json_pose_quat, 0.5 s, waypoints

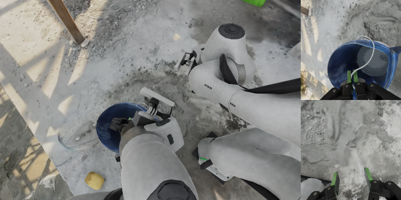R 282 -373 212, 0 0 -100, 41 -91 0, 57. L 315 -23 397, 51 -15 -85, -78 -49 -38, 6. Camera 199 3 876, 25 -24 -94, -69 -73 0
{"right": {"position": [0.282, -0.373, 0.212], "rotation": [0.001, 0.978, 0.210, 0.000], "gripper": 0.057}, "left": {"position": [0.315, -0.023, 0.397], "rotation": [0.070, -0.822, 0.499, -0.265], "gripper": 0.006}}

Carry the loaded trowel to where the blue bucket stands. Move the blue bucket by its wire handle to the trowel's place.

{"right": {"position": [0.234, -0.438, 0.212], "rotation": [-0.001, 0.986, 0.164, 0.001], "gripper": 0.088}, "left": {"position": [0.325, -0.100, 0.397], "rotation": [0.067, -0.822, 0.498, -0.267], "gripper": 0.000}}
